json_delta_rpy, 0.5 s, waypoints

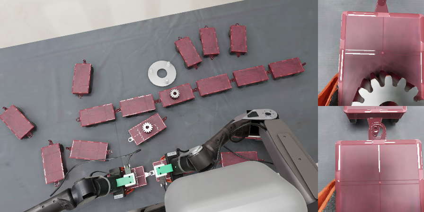R 203 55 55, 0 49 -87, 100 -2 -1, 75. L 204 214 26, -2 -49 -87, -100 2 1, 75. Camera 214 82 923, 28 -8 -96, -26 -97 0

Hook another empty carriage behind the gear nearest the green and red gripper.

{"right": {"position": {"x": -0.6, "y": 7.1, "z": -1.6}, "rotation": {"roll": 0.6, "pitch": 0.0, "yaw": 0.4}, "grip": 0.62}, "left": {"position": {"x": -0.1, "y": 0.0, "z": 0.1}, "grip": 0.62}}
